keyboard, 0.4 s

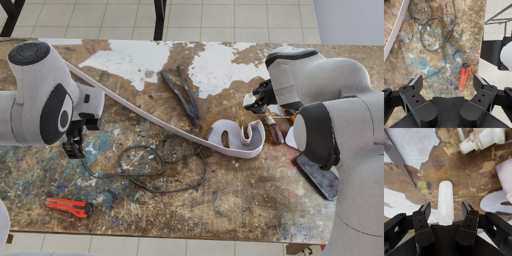R 206 1024 692, -56 77 30, -37 9 -92, 55. L -281 758 395, 0 100 1, -1 1 -100, 85. Camera 1079, -1 87 49, 100 1 0

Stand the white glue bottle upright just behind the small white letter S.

R> a3 f4 w2 x51
